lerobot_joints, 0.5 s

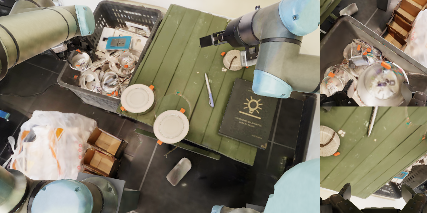R joints 88 -83 125 -157 -62 -24, 538 -28 166, 37 47 -80, -53 82 23, 87. L joints 99 -69 110 -124 -97 -14, 484 452 46, -11 -13 -98, -42 90 -8, 81. Camera 77 3 765, 34 15 -93, 18 -98 -9
{"right_j1.pos": 88.1, "right_j2.pos": -83.1, "right_j3.pos": 125.1, "right_j4.pos": -156.8, "right_j5.pos": -61.6, "right_j6.pos": -23.8, "right_grip.pos": 99, "left_j1.pos": 99.4, "left_j2.pos": -69.5, "left_j3.pos": 110.4, "left_j4.pos": -123.8, "left_j5.pos": -97.2, "left_j6.pos": -14.3, "left_grip.pos": 92}

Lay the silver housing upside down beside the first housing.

{"right_j1.pos": 88.7, "right_j2.pos": -74.4, "right_j3.pos": 137.2, "right_j4.pos": -203.3, "right_j5.pos": -44.9, "right_j6.pos": -7.2, "right_grip.pos": 100, "left_j1.pos": 96.4, "left_j2.pos": -62.5, "left_j3.pos": 89.3, "left_j4.pos": -83.1, "left_j5.pos": -120.4, "left_j6.pos": 8.9, "left_grip.pos": 46}
